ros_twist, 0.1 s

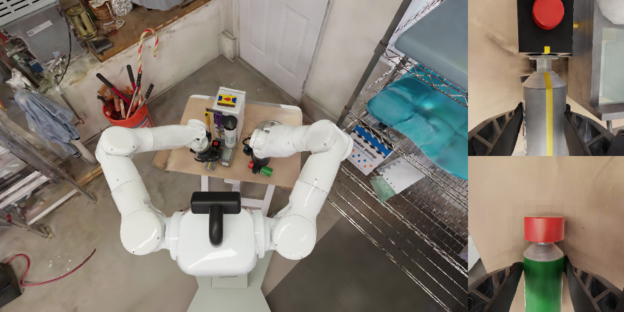R 389 -156 23, 2 0 -100, 91 -40 2, 39. L 407 71 42, 0 -21 -98, -24 -95 20, 40. Camera -152 -43 1199, 45 0 -89, 2 -100 0

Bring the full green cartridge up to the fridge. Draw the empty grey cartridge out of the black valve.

right_twist: {linear: {x: 0.000, y: 0.000, z: 0.000}, angular: {x: 0.00, y: 0.00, z: 0.00}}
right_gripper: {position: 0.000}
left_twist: {linear: {x: 0.004, y: -0.001, z: -0.002}, angular: {x: 0.00, y: 0.00, z: 0.00}}
left_gripper: {position: 0.000}
